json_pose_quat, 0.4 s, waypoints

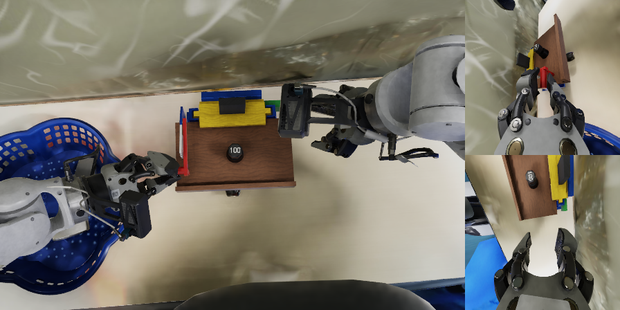R 431 -107 222, 13 42 -90, 99 -11 9, 49. L 382 129 140, 36 -89 -27, -66 -4 -75, 14. Camera 189 27 908, 28 0 -96, 0 -100 0
{"right": {"position": [0.431, -0.107, 0.222], "rotation": [0.112, -0.718, -0.660, -0.193], "gripper": 0.049}, "left": {"position": [0.382, 0.129, 0.140], "rotation": [0.090, 0.403, -0.687, 0.598], "gripper": 0.014}}

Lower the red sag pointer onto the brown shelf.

{"right": {"rotation": [0.112, -0.718, -0.659, -0.193], "gripper": 0.050}, "left": {"position": [0.381, 0.133, 0.133], "rotation": [0.089, 0.410, -0.688, 0.592], "gripper": 0.013}}
